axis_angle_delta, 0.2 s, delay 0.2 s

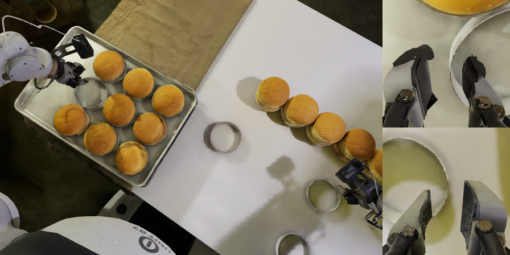R 499 -407 36, 14 36 -92, 94 -34 0, 26. L 336 487 62, 28 -12 -95, -38 -92 0, 25. Camera 238 -7 904, 18 11 -98, 54 -84 0

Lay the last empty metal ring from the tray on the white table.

right position: 0.0 0.0 0.0
left position: -0.1 0.0 -1.5; rotation: 0.26 0.21 0.94 0.5; gripper: 0.0
